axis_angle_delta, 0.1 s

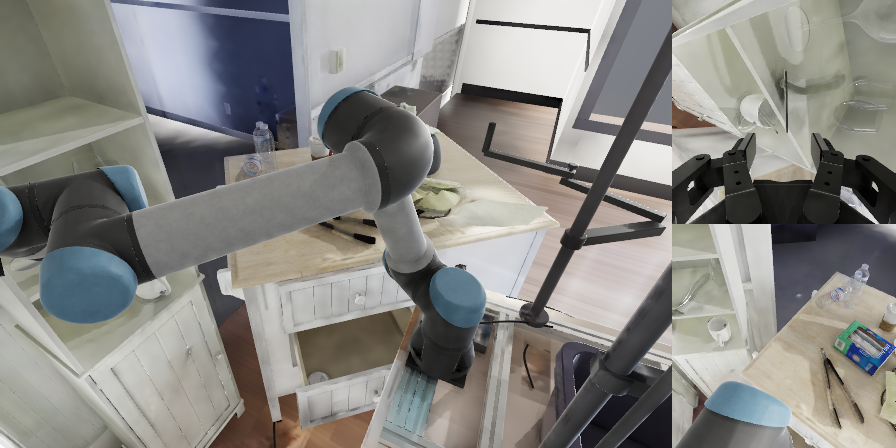R 653 334 926, 58 -45 -68, 53 -43 73, 50. Camera 10 575 1344, 35 -72 -60, -90 -43 0

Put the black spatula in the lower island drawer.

position: 1.3 0.7 0.6; rotation: -0.83 -0.53 0.16 1.4
